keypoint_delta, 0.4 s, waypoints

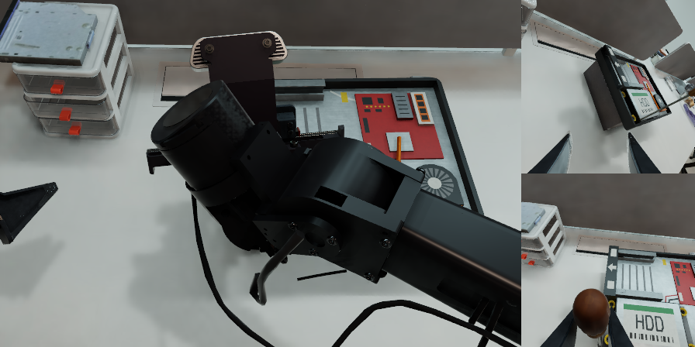R -14 392 338, -11 48 87, 99 -1 13, 23. L -242 488 308, 64 29 71, 65 -69 -31, 44. Camera 701, 1 82 57, 100 -2 0

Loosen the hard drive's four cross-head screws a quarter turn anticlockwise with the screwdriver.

R499502498537500506490500498 L500500500503497498497503501
